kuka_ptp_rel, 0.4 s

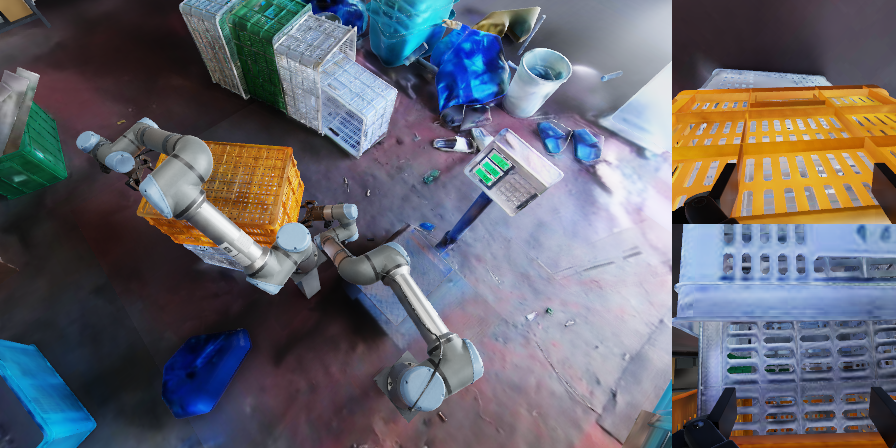R joints -14 -192 -32 8 140 151, 150 573 337, -62 69 -38, -75 -66 2, 88. L joints 196 -45 66 -106 -100 334, -289 993 610, 20 -4 -98, 73 67 12, 87. Camera -159 -108 1814, 27 31 -91, 76 -65 0

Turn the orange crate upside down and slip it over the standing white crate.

R: PTP_REL {A1 -0.04, A2 -2.04, A3 2.89, A4 -0.86, A5 0.04, A6 -0.03}
L: PTP_REL {A1 0.00, A2 0.58, A3 0.55, A4 -1.13, A5 0.00, A6 0.00}
L: GRIP(87.3)
